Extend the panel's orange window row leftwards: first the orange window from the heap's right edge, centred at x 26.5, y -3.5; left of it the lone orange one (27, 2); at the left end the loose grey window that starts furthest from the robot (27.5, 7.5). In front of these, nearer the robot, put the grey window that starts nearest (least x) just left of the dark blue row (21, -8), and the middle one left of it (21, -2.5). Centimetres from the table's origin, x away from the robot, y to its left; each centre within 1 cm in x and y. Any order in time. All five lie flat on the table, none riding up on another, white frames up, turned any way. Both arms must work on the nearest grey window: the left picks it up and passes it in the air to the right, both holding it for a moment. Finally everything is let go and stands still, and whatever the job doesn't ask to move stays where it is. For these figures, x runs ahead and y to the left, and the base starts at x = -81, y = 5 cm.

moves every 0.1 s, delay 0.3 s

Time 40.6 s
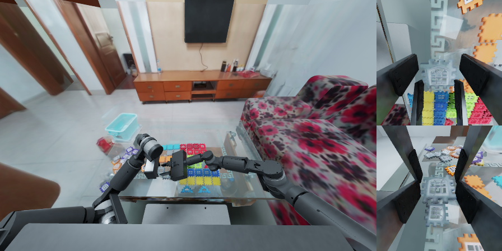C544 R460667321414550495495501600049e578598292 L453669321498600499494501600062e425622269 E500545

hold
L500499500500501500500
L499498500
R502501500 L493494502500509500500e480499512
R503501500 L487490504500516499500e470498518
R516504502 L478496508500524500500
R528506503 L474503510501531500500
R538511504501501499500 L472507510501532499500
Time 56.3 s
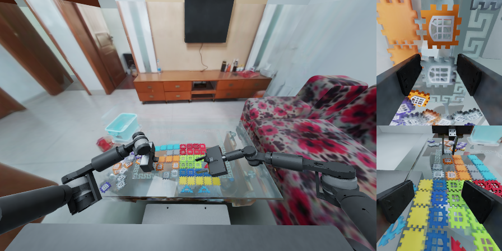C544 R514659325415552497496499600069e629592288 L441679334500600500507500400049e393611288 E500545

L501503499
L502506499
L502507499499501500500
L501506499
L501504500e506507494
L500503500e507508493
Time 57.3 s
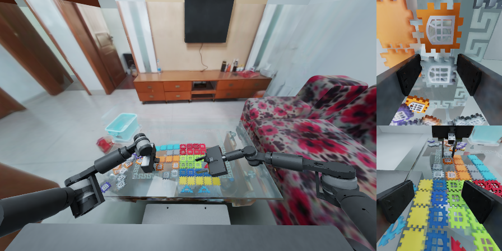C544 R514659325415552497496499600069e629592288 L442682334501600499506499400053e395613286 E500545

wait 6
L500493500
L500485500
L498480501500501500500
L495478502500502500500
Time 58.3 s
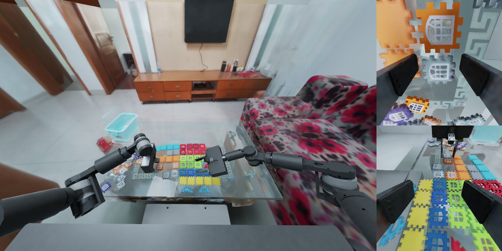C544 R514659325415552497496499600069e629592288 L442682333500600499505499400060e395613286 E500545

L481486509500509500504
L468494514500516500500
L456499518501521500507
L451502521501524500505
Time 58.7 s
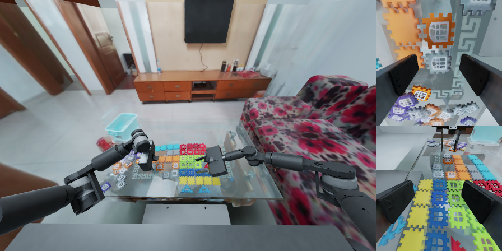C544 R514659325415552497496499600069e629592288 L440674334501600499501499400061e393610288 E500545

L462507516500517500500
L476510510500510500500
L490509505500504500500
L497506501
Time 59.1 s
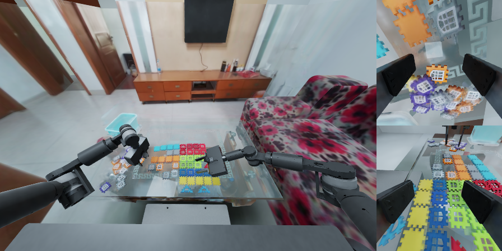C544 R514659325415552497496499600069e629592288 L422674342500600499470499405068e382605289 E500545

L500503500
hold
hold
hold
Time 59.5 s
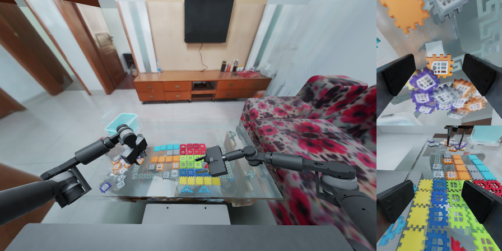C544 R514659325415552497496499600069e629592288 L418677344500600499464499407068e380604289 E500545

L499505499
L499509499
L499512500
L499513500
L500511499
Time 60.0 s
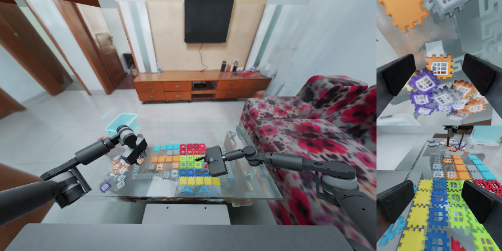C544 R514659325415552497496499600069e629592288 L418679344500600499464499407068e380604289 E500545

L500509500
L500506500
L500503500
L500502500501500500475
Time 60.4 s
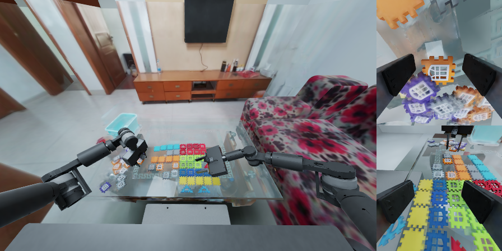C544 R514659325415552497496499600069e629592288 L417683344500600499465499406068e380606288 E500545

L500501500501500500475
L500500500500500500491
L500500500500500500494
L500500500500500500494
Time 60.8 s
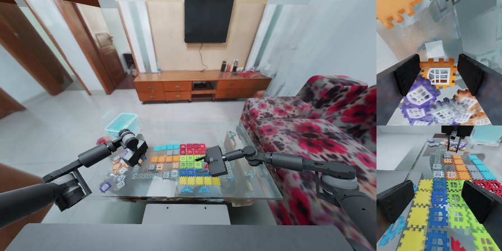C544 R514659325415552497496499600069e629592288 L418685344500600500464500407051e380606288 E500545

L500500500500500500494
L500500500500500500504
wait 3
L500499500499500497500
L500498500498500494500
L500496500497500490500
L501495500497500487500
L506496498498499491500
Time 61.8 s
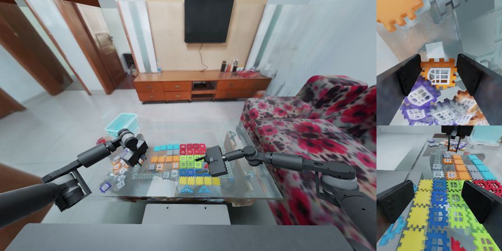C544 R514659325415552497496499600069e629592288 L418684343503600499464500407049e380606287 E500545

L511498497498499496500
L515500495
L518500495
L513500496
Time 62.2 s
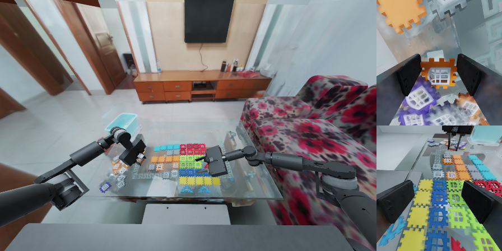C544 R514659325415552497496499600069e629592288 L419683343517599495464501407049e377605286 E500545

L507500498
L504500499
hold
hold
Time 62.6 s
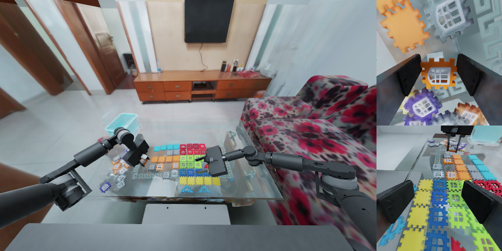C544 R514659325415552497496499600069e629592288 L425683342518598494465501406049e379606287 E500545

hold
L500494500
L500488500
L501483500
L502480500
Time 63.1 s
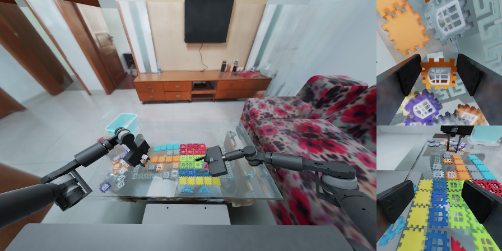C544 R514659325415552497496499600069e629592288 L426682341518598494465501406049e379606287 E500545

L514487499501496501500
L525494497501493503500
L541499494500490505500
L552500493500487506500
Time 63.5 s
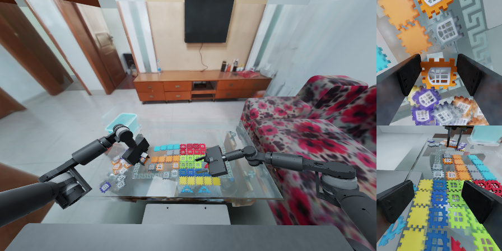C544 R514659325415552497496499600069e629592288 L427676341517598495466501406049e380606288 E500545

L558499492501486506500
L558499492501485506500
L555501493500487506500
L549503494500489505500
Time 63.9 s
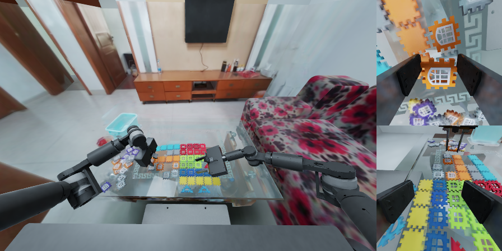C544 R514659325415552497496499600069e629592288 L445675338511599498484499401049e393607290 E500545

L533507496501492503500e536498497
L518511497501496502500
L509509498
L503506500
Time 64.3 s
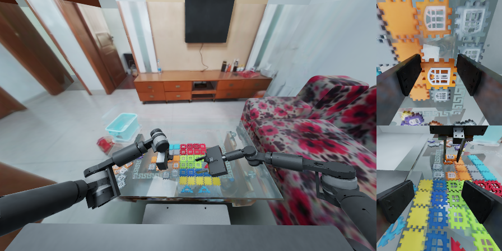C544 R514659325415552497496499600069e629592288 L467676336503600500503500400049e413606292 E500545

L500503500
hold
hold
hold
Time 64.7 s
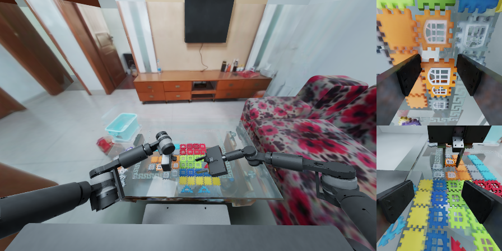C544 R514659325415552497496499600069e629592288 L470679335501600500506500400049e418606291 E500545

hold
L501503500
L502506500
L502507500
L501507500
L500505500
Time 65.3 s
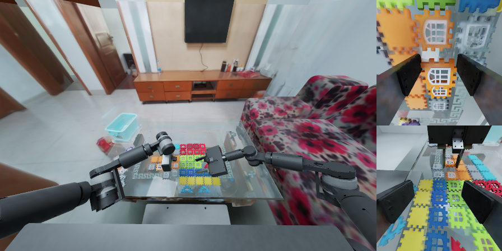C544 R514659325415552497496499600069e629592288 L470680335501600500506500400049e419606291 E500545

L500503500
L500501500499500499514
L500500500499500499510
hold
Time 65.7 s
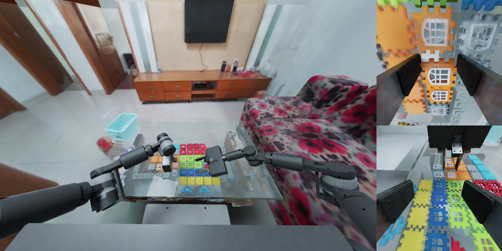C544 R514659325415552497496499600069e629592288 L470682335501600500506500400049e419607290 E500545

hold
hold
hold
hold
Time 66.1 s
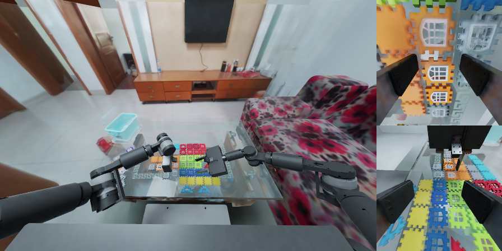C544 R514659325415552497496499600069e629592288 L470683335502600500506499400059e419607290 E500545

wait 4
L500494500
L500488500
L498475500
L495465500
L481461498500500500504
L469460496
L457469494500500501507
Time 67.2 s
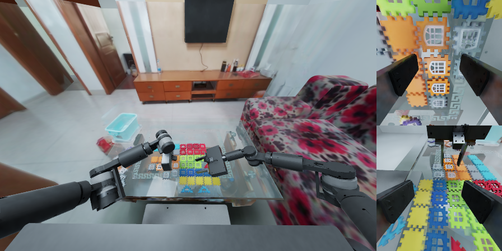C544 R514659325415552497496499600069e629592288 L470675335502600499505499400059e418606291 E500545

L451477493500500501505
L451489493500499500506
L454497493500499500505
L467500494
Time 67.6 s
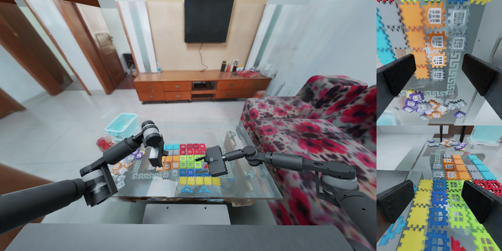C544 R514659325415552497496499600069e629592288 L456659333502600500505500400067e407606292 E500545

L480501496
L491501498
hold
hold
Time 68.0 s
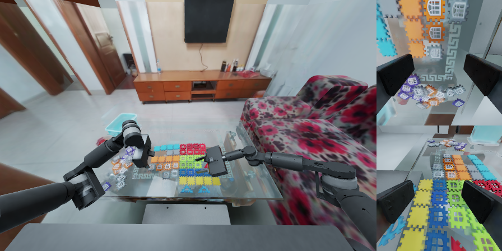C544 R514659325415552497496499600069e629592288 L440658331501600500506499400072e395609290 E500545

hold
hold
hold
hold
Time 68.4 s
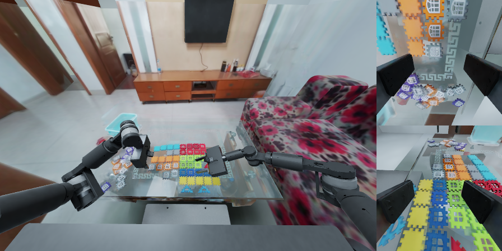C544 R514659325415552497496499600069e629592288 L439658330502600500506499400072e394609289 E500545

hold
hold
hold
hold
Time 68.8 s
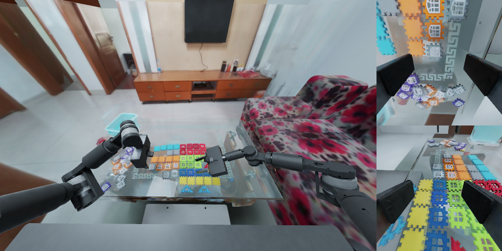C544 R514659325415552497496499600069e629592288 L439658330502600500506499400072e394609289 E500545

hold
hold
hold
hold
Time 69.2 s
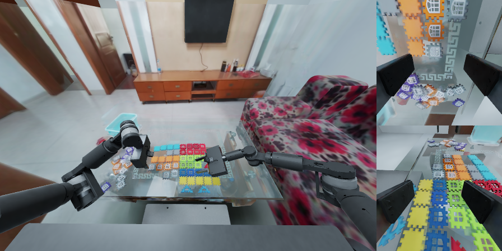C544 R514659325415552497496499600069e629592288 L439658330502600500506499400072e394609289 E500545

done
